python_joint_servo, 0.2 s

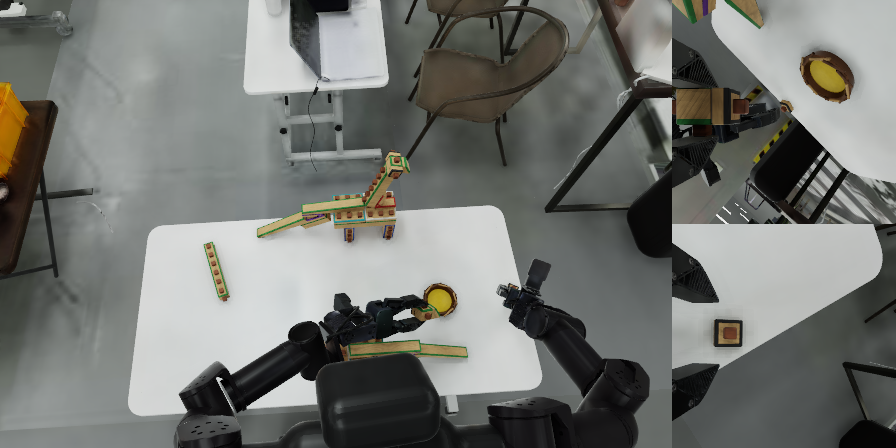R joints -19 -56 47 -71 -94 15 -29, 437 -509 56, 44 -25 -87, -48 -88 0, 56. L joints -27 21 -67 -88 155 4 21, 361 -196 209, 21 -89 -40, 71 -14 69, 42. Camera 7 38 1464, 45 -2 -89, -7 -100 -1
right.servo_j([-0.327, -0.973, 0.820, -1.231, -1.645, 0.261, -0.509])
right.gripper.move(0.056)
left.servo_j([-0.466, 0.366, -1.165, -1.539, 2.704, 0.070, 0.361])
left.gripper.move(0.042)

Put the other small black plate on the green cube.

right.servo_j([-0.379, -0.909, 0.837, -1.106, -1.613, 0.273, -0.450])
right.gripper.move(0.057)
left.gripper.move(0.000)
